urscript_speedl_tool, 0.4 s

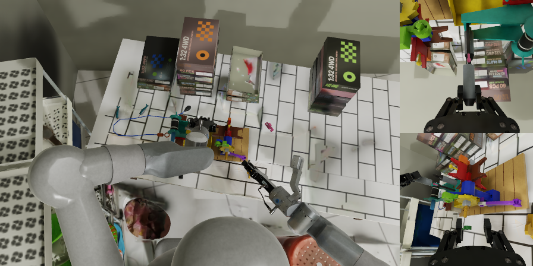R 186 1092 326, -53 38 76, 60 80 2, 33. L 32 1019 464, 13 73 68, -98 -1 19, 18. Camera 1236, 1 93 38, 100 -2 0

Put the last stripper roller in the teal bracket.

speedl(in_tool([0.000, 0.000, 0.000, 0.00, 0.00, 0.00]), a=5) # right
rq_move(131) # right
speedl(in_tool([0.012, 0.001, 0.016, 0.00, -0.01, 0.00]), a=5) # left
rq_move(241) # left
